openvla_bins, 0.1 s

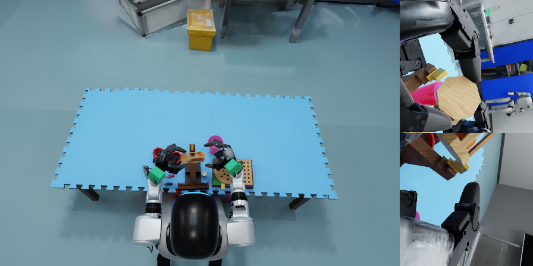R 29 93 1029, -100 5 6, -5 -100 4, 70, tips 0 45 128, -3 126 122, -42 46 51. L -61 101 982, 100 -7 -7, 7 100 -5, 44, tips -7 -62 130, -9 -114 125, -46 -48 60. Camera 1105, 2 -52 -85

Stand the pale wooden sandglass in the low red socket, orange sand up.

128 128 128 128 128 128 180 128 128 128 128 128 128 128 128 128 128 128 128 128 128 128 0 128 128 128 128 128 128 128 128 128
